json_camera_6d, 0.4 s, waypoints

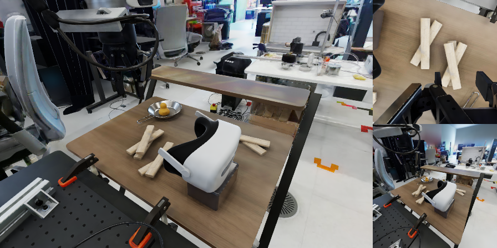R -135 -79 475, 6 84 54, -96 -11 27, 47. Camera 404, -4 -83 -55
{"arm": {"position": [-0.135, -0.079, 0.475], "rotation": [-0.288, 0.533, -0.795, -0.956, -0.112, 0.271], "gripper": 0.047}}

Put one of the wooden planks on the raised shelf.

{"arm": {"position": [-0.125, -0.030, 0.586], "rotation": [-0.071, 0.549, -0.832, -0.997, -0.008, 0.080], "gripper": 0.048}}
